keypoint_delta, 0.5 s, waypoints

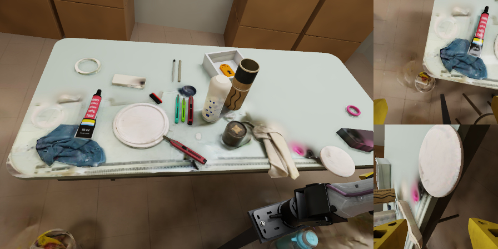R 595 553 247, -24 53 81, 38 82 -42, 56. L -337 286 243, -16 86 48, 95 1 30, 94. Camera 609, 11 79 60, 99 -13 0

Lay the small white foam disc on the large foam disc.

R486531485562471518508476522 L500500500
